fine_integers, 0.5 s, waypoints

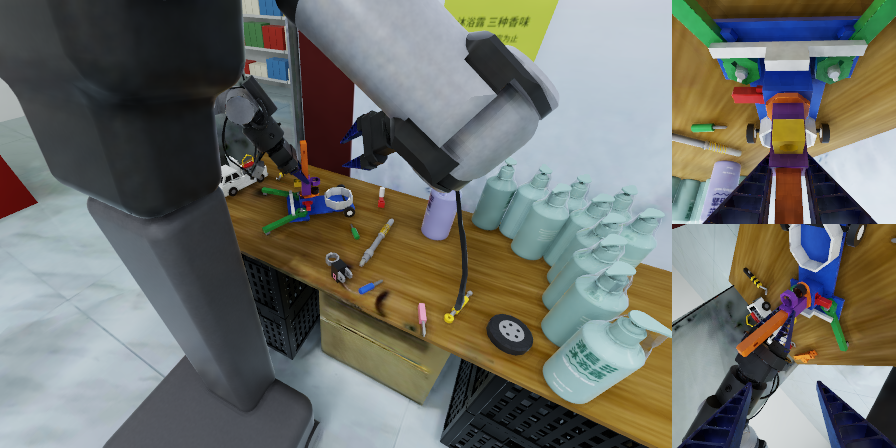R 334 -169 255, 19 76 -62, -62 -40 -68, 59. L 381 -18 112, 30 -41 -86, 80 60 0, 28. Camera -279 -440 585, 69 33 -64, 44 -90 1
33409,-16933,25463,-20782,8517,1511,5894,38124,-1782,11159,11779,23712,-3233,2780

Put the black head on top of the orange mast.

30715,-18254,22463,-23282,4703,1258,5956,37463,-435,13159,11852,23743,-3081,4279
